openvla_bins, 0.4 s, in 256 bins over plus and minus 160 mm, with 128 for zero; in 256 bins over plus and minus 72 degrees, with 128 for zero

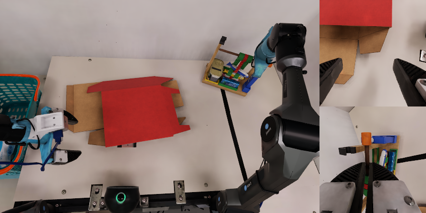R 358 -173 712, 18 0 98, -32 95 6, 7. L -276 100 623, 49 24 84, 24 89 -39, 92. Camera 711, 10 -47 -88

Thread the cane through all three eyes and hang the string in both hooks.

131 118 113 137 130 128 0 128 128 128 128 128 128 255
